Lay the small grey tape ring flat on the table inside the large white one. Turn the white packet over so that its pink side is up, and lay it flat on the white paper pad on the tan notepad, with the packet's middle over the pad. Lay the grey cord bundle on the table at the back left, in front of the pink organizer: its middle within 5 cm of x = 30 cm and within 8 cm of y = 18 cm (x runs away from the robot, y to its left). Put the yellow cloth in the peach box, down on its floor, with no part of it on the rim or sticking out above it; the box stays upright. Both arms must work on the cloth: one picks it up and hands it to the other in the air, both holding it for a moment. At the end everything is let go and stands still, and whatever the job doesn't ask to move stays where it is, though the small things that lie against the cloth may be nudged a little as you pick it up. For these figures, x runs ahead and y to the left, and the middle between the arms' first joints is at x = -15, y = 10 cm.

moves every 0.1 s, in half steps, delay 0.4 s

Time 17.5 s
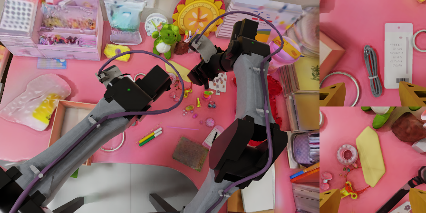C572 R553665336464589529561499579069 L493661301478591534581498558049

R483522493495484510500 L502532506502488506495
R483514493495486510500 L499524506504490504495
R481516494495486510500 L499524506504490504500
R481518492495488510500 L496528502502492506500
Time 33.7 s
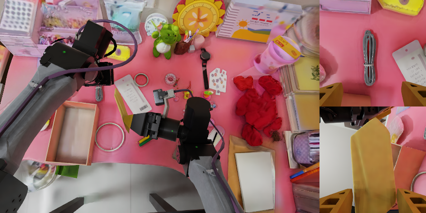C572 R498647286406522527529593523044 L475657319502595532599495510058

R501508494504496502500 L557406435495486468507
R501510494504496502500 L564416430493486468500
R499510494504496502500 L573446436495488468500
R499510492504496502500 L575474441495488470500
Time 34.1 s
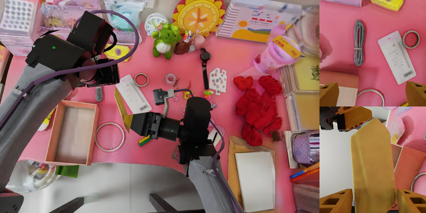C572 R498647287406522527529593524044 L479646314509595529598486514068

R499510494 L560488455498488474500
R501510494 L550510474500490480500
R501510494 L538518493506492481500
R499510494 L530518499509494483500
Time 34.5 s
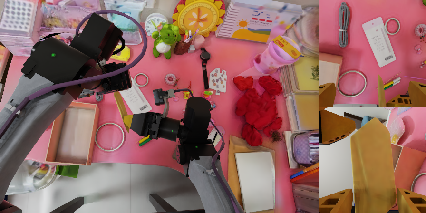C572 R498647286406522527529593524044 L488638305518595526595477520072

R499510492504496502500 L528502504511498485500
R499510494 L531490507513498483495
R501510494 L529486508515500485495
R499510494 L524492502511500485490
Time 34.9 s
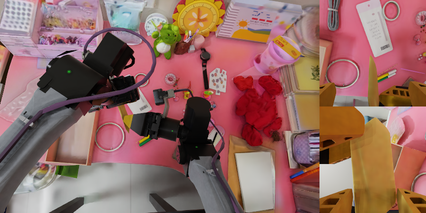C572 R498647286406522527529593524044 L492645299519596522594475525072

R499510494 L522492502511500487490
R499510494 L522490502511500487490
R501510494 L522488502511500487490
R501510494 L520488502511500487490
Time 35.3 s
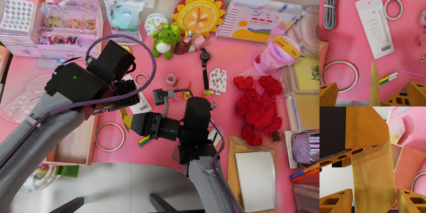C572 R498647286406522527529593524044 L493649298520595522593474526067

R499510494 L520482502511500487490
R499510492504496502500 L520476504511500487490
R499510494 L520472504511500487490
R501510494 L518472504511500487493
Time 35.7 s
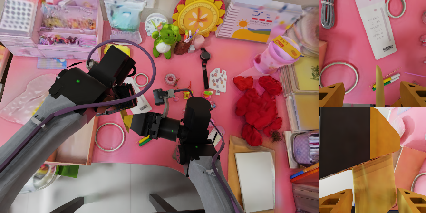C572 R498647286406522527529593524044 L493652298520595522593474526052

R499510494 L518472502509500487500
R499510494 L518472500509500487500
R499510494 L518472500509500489500
R501510494 L518472500509500489500
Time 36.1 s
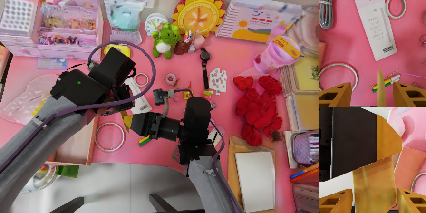C572 R498647286406522527529593524044 L494653298521595523593473526037

R501510494 L518472500509500489500
R499510494 L516472501509500489500
R499510492 L516472501509500489500
R499510494 L514476501507500489500
R501510494 L512484501505500492500
R501510494 L512488501505500492500
R499510494 L512488501505500492500
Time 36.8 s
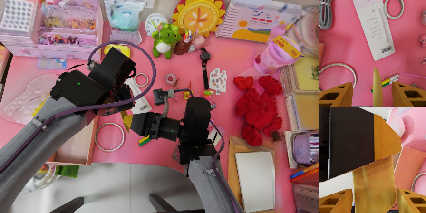C572 R498647286406522527529593524044 L494652298522595524593472525036

R499510494 L512488501503500492500
R499510494 L512484501505500492500
R501510494 L512484501505500492500
R499510494 L512484501505500492500
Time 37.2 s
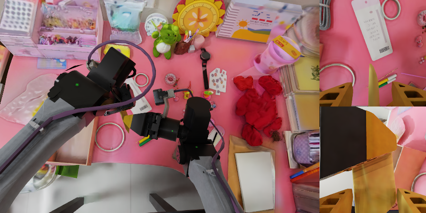C572 R498647286406522527529593524044 L494651298522594525592471525036

R499510494 L512484501505500492500
R499510494 L512484501503500492500
R501510494 L510486501503500494500
R501510494 L510488501504502496500
R499510494 L508488501504502496500
R499510494 L508488501504502496500
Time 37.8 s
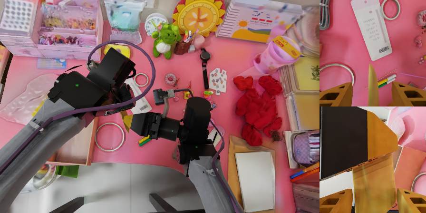C572 R498647286406522527528593524044 L495651298523594526592470525036

R500510496 L508488501504502496500
R500510496 L508488501504500496495
R500510496 L508488501504500496495
R502510496 L508490501504500496490
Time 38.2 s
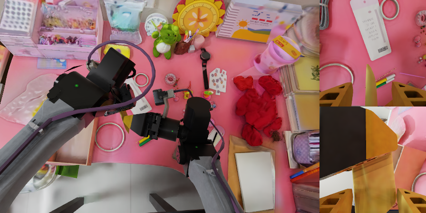C572 R498647286406521527528593525044 L495651298524594526592470525036

R502510496 L506490501504500496490
R499510494 L506490501504500496490
R500510496 L506490501504500496490
R500510496 L506492501502500496490
R502510496 L506494501502500496491
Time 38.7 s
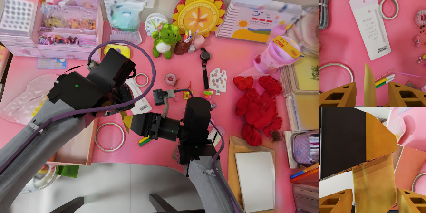C572 R498647286406521526528593525044 L495651298524594526592470525027

R502510496 L506494501502500496493
R500510496 L506494501502500496495
R499510494 L506494499502502496495
R499510494 L504494500502502498495
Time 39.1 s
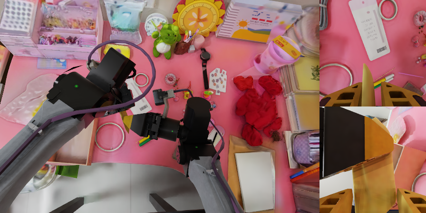C572 R498647286406521526528593525044 L495650298524593526592469525012

R500512496 L502494500
R500512496 L502496500
R500512496 L502496500
R502510496 L502496500502502500505
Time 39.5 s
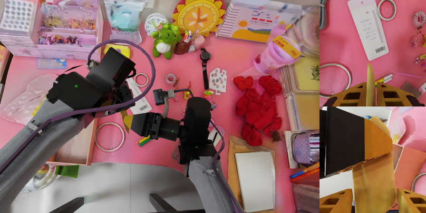C572 R498647286406521527528593525044 L496650299525593526591468526005

R502510496 L502496500
R500512496 L502496500
R499512494 L502496500
R499510494 L502496500
R500510496 L502496500
R500510496502498502522 L502496500
R502512496502498500522 L502496500
R500510496502498500515 L504496502
R500510496
R500510496
R502510496
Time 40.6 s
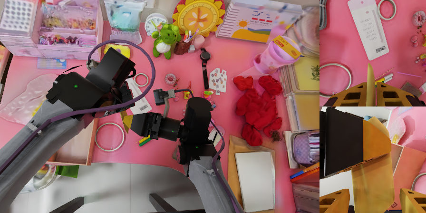C572 R499647286406521527528593525065 L496650298525593526592468525004

R515508493507500491500
R529506488512500481500
R541506488518500470500 L471494494502508502500
R550504498525502462500 L443492487505516508500
R540510501519502466500 L442494483505518508500
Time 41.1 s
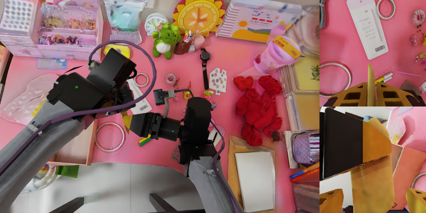C572 R499647286406521527528592526065 L496650298525593526592468525004

R530526497513502467507 L428502478505520510500
R526532502511502467507 L425514470503524512500
R527530510515504465500 L416524461501526516500
R525520514516504471500 L433518472501522512500
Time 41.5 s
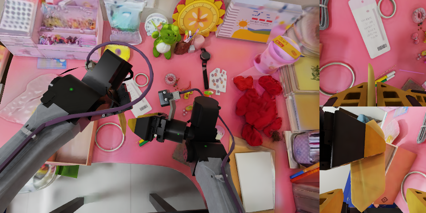C572 R503645285409529529538586535065 L493648297525593527593469521004

R522522520516504471500 L438522473503526512500
R518526527517504468500 L433530470503528512500
R517530533519504464500 L422540460503532516500
R514526529516504471500 L441530471503526512500
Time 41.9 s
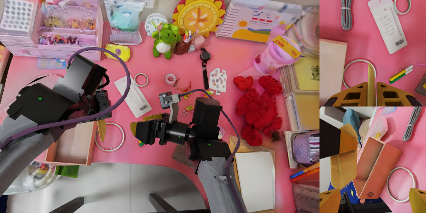C572 R506649285413539530549578540072 L481649292522594527596474512004

R509530533516504471506 L464546483503520508500
R507534540519504468506 L479568494502516504500
R506540548521504466500 L479596492500510502500
R508536544518504472500 L482574496500506500500
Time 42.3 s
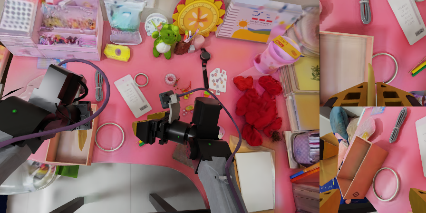C572 R508652286419547534558569544072 L470652287520594526598479501004

R508542547519504468500 L493568507
R508546549523504464500 L501570514506504498500
R506546548523504464500 L501576510
R509554553527504458506 L498584504
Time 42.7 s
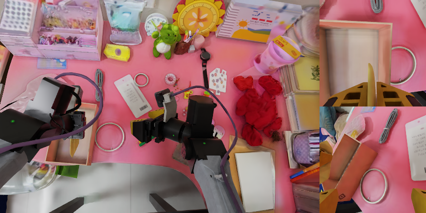C572 R508656289425555537566558547077 L465662283518595525598483495004

R511558557528506455506 L501584506
R512552549523506462500 L498568504
R516550545523506464500 L498548502
R516548541521506466500 L498530502
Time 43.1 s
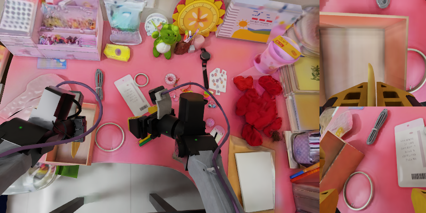C572 R507661293433561542573545552078 L465670284519594528598482493004

R513550537519506466500 L498524498
R513550531518506470500 L495528492492502501500
R514538525514506477500 L493528491490502501500
R514532523512506481506 L493528491490502501500
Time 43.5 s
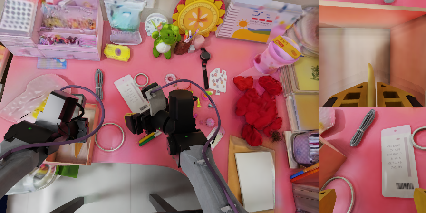C572 R507666300444567549579525555082 L465677285520593530598482493005

R512530523510506481506 L493528491490502501500
R510534521510504481500 L493528491490500501500
R510538519510504479500 L493528491490500503500
R512536519510504479500 L493528491490500503500
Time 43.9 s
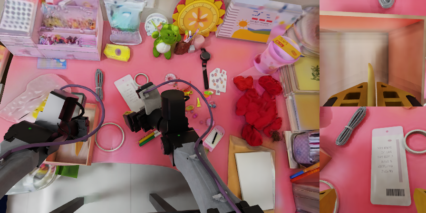C572 R507670302451569553582514556084 L465676285520593530598481492005

R511532517509504483500 L493528491490500503500
R513526513507504485500 L493528491490500503500
R511524509505504490500 L493528491490500503500
R511522507503504492500 L493524491492500501500
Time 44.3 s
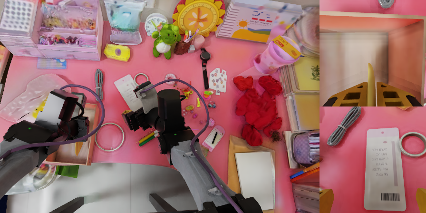C572 R507673304455570556582507556087 L465676285520593530598481492005

R508522505503504492500 L495516492
R508522505501504492500 L498508494
R508524503501504492500 L500506496
R508524503501504492500 L500506496
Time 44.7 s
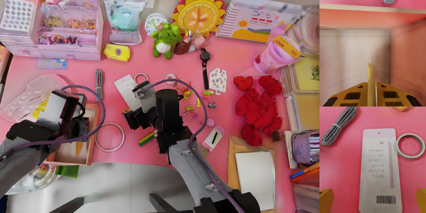C572 R507673305457570558583504556087 L465679285519594528598482493005

R508524503501504494500 L500506496
R508524503501504494500 L500506496
R508524503501504494500 L500506496
R510524503501504492500 L498506496
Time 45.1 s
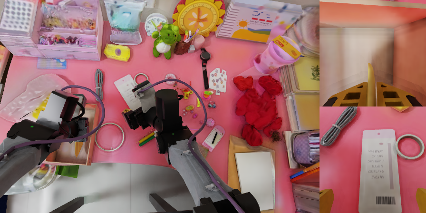C572 R507673305457570558583504556087 L465679285519594527598482493005

R510524503501504492500 L498506496
R510524503501504494500 L500504496
R508524503501504494500
R508524503501504494500
R510524503499504492500
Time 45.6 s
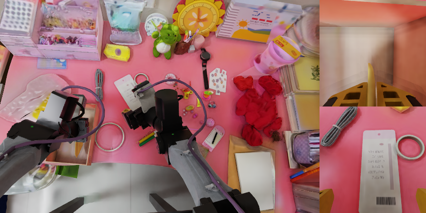C572 R507673305457570558583504556087 L465680284520594527598481493005

R510524503499504492500
R510524503499504492500
R510524503499504492500
R510524503499504494500
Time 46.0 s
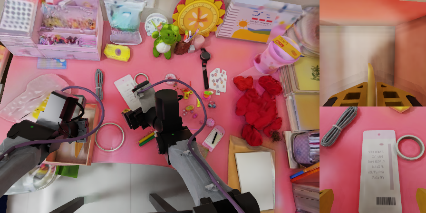C572 R507673305457569558583504556087 L464680284520594526598481493005

R508524503499504494500
R508520501501502494500
R506514503501502494500
R506512503
R506512503
R505524508 L500498500500500500514
R505534512 L500498500500500500512
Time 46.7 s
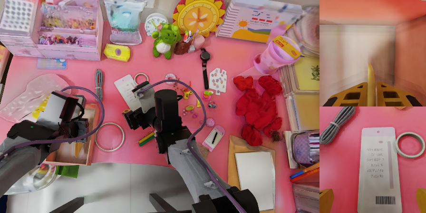C572 R507674305458570558583503556087 L464680284520594526598481493005

R505542516 L500500500500500500508
R506542518504504498500
R506538518506504498500 L492500501500500504500
R505538514506504498500 L486500501501500510500
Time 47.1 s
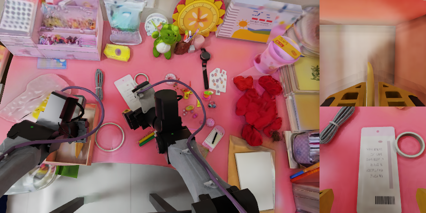C572 R507676306459571557583503556087 L464680284520594526598481493016

R507536509506504498500 L480500502501500514500
R509530507504504498500 L474500502501500516500
R508528505504504498500 L468498503502500520500
R508526503 L464500501500500522500
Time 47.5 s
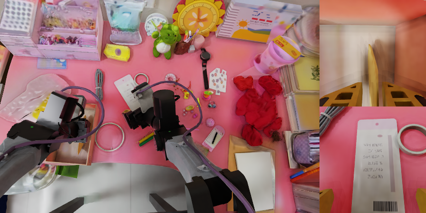C572 R507681307459571557583503556087 L464680284520594526598481493016

R508528501502504496500 L468498501500498518500
R510530497498504496500 L474498500499498514500
R510534495496504496500 L478496502499498512500
R511540491494504495500 L480496502499498510500
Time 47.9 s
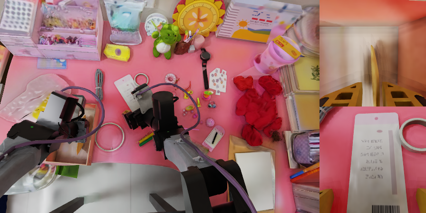C572 R507685307459571557583503556087 L463680284516595527599486491016

R513544487492504495495 L482496502499498510500
R513548483487504493495 L482496502499496510500
R512546481487504493494 L482496502499496508500
R512546479486504495494 L482496502499496508500
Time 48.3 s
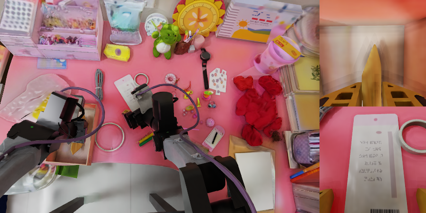C572 R507685308458570559583502556087 L462680284514595527599488491016

R512546477486504495494 L484496501499498508500
R512546475484504495494 L484496501499496508500
R510546473484504495494 L484496501499496508500
R510546473484504495494 L484496501499496508500
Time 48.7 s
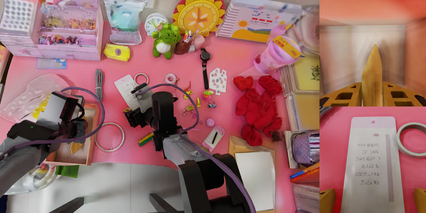C572 R507685309459569560583500556081 L462680284514595527599488491016

R512546473484504495494 L482496502499496508500
R512546473484504495494 L484496501499496508500
R512546473484504495494 L486496501499498508500
R512546473484504495494 L488494503499498506500
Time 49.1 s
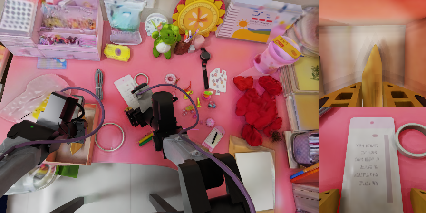C572 R507685310460568561583500556073 L462680284514595527599488491016

R512546473484504495494 L488494505
R512546473484504495494 L490494505
R512544471482502496494 L491494507
R511544469482502496495 L491492507
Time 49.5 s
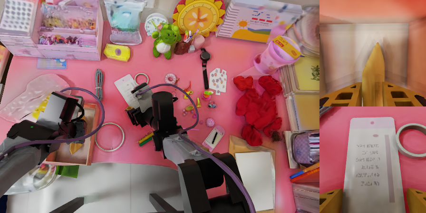C572 R507685310459568561583500556064 L461681284512596527599490491016

R511544469482502496495 L491492507
R510516475481500490507 L491484507
R508486481481496486500 L491474507
R505456490481494484500 L491466509
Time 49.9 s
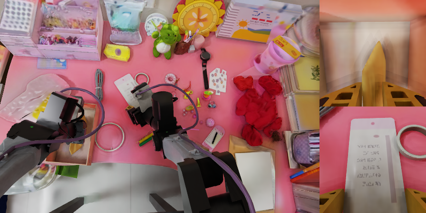C572 R507685310459567561583500556062 L461681284512596526599490491016

R503450492485494483500 L493464511
R509418489482488475500 L493444511504498504500
R513386489481480469500 L493424509504498504500
R519360488479474464500 L493402511506498503500
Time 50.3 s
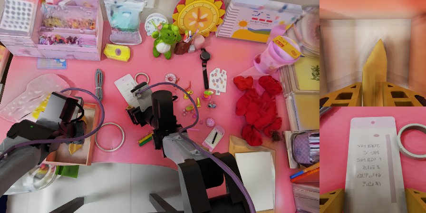C572 R507685310460571558583500556062 L460681283512596525599490491016

R524354480479472460500 L491388509508498503500
R537380459470470456500 L497390508506498503500
R549404440464470455500 L501398506
R564422428464470455500 L517422517502494506507
